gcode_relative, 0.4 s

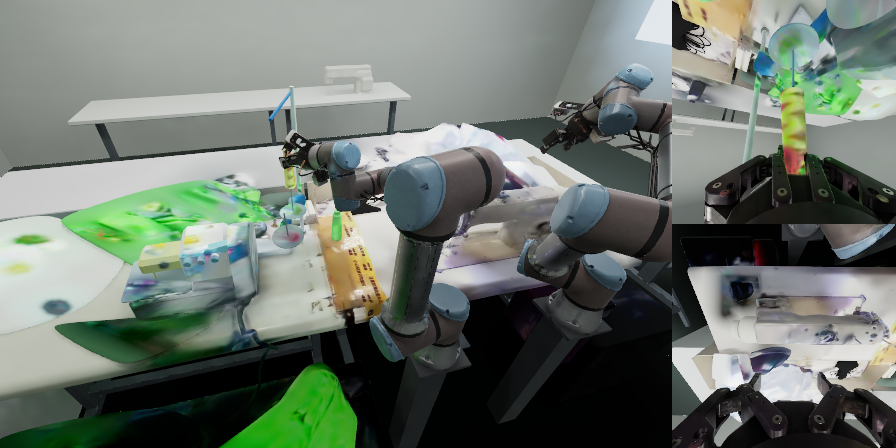R 372 -311 571, 47 -1 -88, 1 100 0, 87. L 551 591 557, 79 50 -35, -53 85 0, 28. Camera -459 662 1048, 77 -19 -61, -24 -97 0

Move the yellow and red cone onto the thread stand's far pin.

T2 G91 G1 X0.4 Y-0.6 Z-55.7 A0.0 B0.0 C0.0 S0.2
